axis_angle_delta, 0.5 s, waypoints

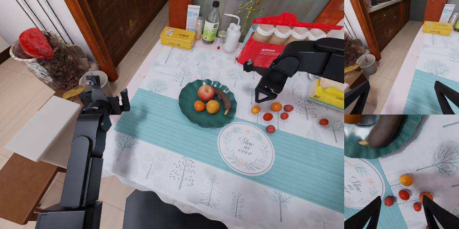R 564 -310 115, -2 0 -100, 82 -58 -1, 62. L 559 235 140, 94 0 -34, 0 -100 0, 99. Base. Camera 217 23 568, 50 0 -87, 0 -100 0

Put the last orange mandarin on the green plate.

right position: 0.9 -11.1 -1.9; rotation: 0.07 -0.20 -0.98 6.3; gripper: 6.3
left position: 0.0 0.0 0.0; rotation: -0.76 0.64 0.12 0.1; gripper: 9.9
base: 0.0 0.0 0.0
